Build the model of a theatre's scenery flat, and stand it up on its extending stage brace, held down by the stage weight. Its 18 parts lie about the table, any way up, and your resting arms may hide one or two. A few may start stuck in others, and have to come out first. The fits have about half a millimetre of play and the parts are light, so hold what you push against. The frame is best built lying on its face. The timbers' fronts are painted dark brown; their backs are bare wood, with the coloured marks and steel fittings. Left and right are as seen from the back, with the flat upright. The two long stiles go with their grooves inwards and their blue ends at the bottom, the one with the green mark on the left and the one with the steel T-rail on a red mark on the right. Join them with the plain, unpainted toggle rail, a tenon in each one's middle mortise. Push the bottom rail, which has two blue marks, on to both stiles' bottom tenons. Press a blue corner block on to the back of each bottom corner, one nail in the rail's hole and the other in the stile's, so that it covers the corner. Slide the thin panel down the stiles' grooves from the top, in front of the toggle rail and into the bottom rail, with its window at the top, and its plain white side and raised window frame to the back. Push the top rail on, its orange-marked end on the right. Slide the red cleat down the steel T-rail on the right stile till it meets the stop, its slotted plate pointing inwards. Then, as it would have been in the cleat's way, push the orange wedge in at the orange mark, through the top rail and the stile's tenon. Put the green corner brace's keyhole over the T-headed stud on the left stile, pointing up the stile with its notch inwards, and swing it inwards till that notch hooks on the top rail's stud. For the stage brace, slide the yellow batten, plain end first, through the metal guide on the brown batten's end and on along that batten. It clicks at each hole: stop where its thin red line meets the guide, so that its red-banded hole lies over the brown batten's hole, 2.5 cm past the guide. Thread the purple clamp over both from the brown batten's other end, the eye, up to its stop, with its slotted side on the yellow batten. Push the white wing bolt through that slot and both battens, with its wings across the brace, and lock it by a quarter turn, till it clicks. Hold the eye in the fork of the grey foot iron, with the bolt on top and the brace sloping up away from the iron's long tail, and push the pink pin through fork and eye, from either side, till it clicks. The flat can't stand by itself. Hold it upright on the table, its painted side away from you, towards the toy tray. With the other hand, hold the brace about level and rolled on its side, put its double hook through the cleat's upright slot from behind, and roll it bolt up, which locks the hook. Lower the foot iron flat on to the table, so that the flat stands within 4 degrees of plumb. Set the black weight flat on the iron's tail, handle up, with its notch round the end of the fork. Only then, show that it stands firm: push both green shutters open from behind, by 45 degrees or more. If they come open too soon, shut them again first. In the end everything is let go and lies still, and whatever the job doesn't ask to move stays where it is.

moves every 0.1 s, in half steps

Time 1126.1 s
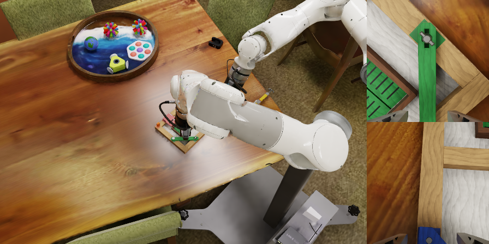C560 R534789432465587466423494563031e629690481 L498786404496600503504503400027e516656347

R526492515511484507500 L489496478511468507507
R526500515511484507500 L492506479513468508500
R522498515511484507500 L492506483513466508500
R524500517511484507500 L498506486513466506500
R524500515511482507500 L497504490516466504500
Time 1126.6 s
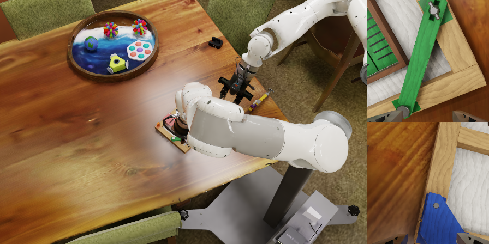C560 R540788436464588470415482550031e634686482 L495786400486598512534516407032e516657336

R524500515511482507500 L501504492518466504500
R524498515511482507500 L501506492518466504500
R526500517513482506500 L505506495516468502500
R524500517513482506500 L502504496518468502500
R525500513513480508500 L504504500520468502500
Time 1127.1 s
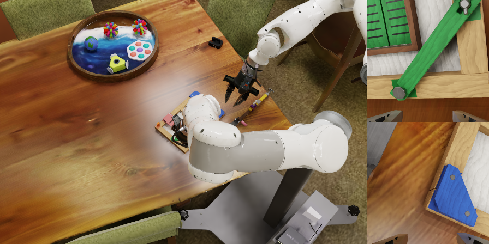C560 R546788440462589474410471532031e640682483 L494787398476595521559531426032e515663325

R524500515515478508500 L508506501520468502500
R525498513515476506500 L510506503520468500500
R524498515517476506500 L512504503520468500500
R524500515517478506500 L511504505522468501500
R525500513515478506500 L513504508522470499500
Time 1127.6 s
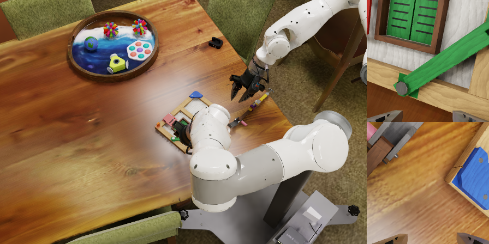C560 R552788444462590480408462507031e644678483 L495788398467590530577544453032e515674314

R525498513517476506500 L513504508522470499500
R524498515517474506500 L511502509524470499500
R525498511518472504500 L515504508525470497500e504524484
R524500515520472502500 L515502510525470497500e501516494
R525500513520470502500 L517506508523472497500
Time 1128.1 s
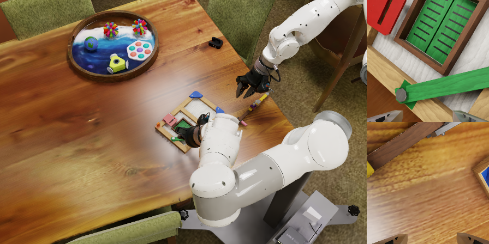C560 R558788448462591486411460477031e647674482 L498789400459583539586549487032e516682309

R527500513520472502500 L519506508525472497500
R527500513520470500500 L517504512527472497500
R527500511522468501500 L521504513525472495500
R525498511522468499500 L520504515525474495500
R525500507521468494500 L522504517527476495500
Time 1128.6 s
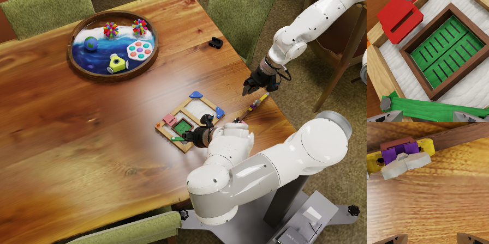C560 R564788452465593494423467446031e649669481 L503790404451573546587545521032e515687311

R521500509521468494500 L525506513525476493500
R523500509521468496500 L524506515523478493500
R523500509519468494500 L522504517523482495500
R521500507517468490500 L522504517523482495500
R517498506519468490500 L522504515521482494500
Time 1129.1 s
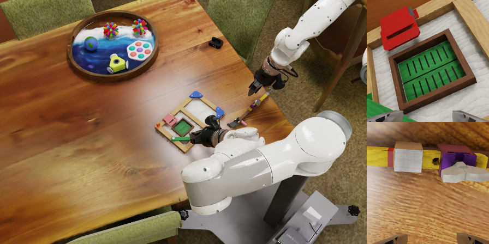C560 R568788454470595500439481423031e646664480 L508790407445566552583533545032e512692318

R515498506519468490500 L522504517521484494500
R518500504518466488500 L520504517519486494500
R515500506516466488500 L518506516519486496500
R516498504514468488500 L518504518517488496500
R512498503514472488500 L518504516513492495500
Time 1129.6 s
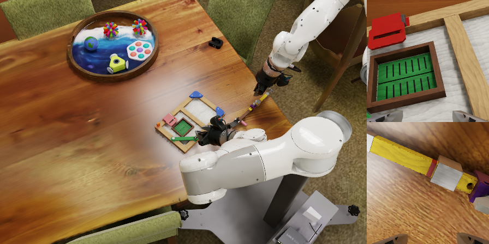C560 R573788454480598507466500406031e638659476 L514791412442559556577519561032e510699326

R505498505509482491500 L510500513510494497500
R503498504509478489500 L507502507506494499500
R503498504512470485500 L505502507506496499500
R504498500512468485500 L507502509506496499500
R504496500512468485500 L503502504
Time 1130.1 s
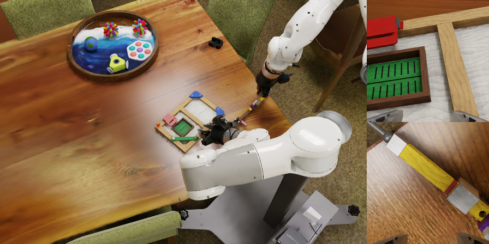C560 R576788455491599513491512401031e630656472 L516791414440557557575514565032e511703329

R504496498510468483500 L503500506504498500500e504516497
R502496498508470481500 L503500504506496499500e505518493
R500498498506470481500 L502502502504496498500
R498498496506470481500 L502500504
R500498496506470481500 L503502504504496500500
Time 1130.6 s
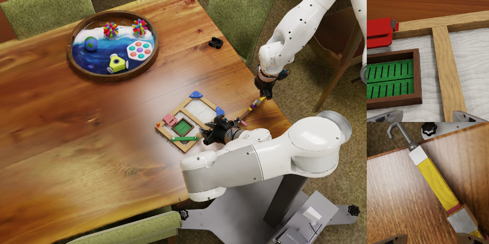C560 R578787454504598519522518404031e619654467 L517791415439555558574511567032e511706329

R498498496504470480500 L503502504504496498500
R499500494504474482500e456488462 L503502504504498498500e505516493
R495500493502478484500e453482454 L503502506504496498500e507518491
R496498498502480484500 L503504504504496498500
R494498499502482486500 L505500507506496499500
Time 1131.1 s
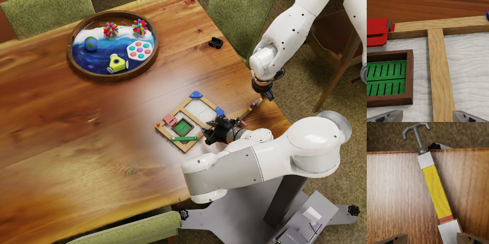C560 R578787452515596524545514412031e610653459 L519792417439553559572507569032e512709329

R495500491501484488500e468492464 L503500504504496498500
R495498493501490492500e469482456 L503502504
R496496502501490492500 L502502502502498500500
R496498502501490492500 L502502502504496498500e509520489
R495500495499490492500e475490461 L504502502e510522485
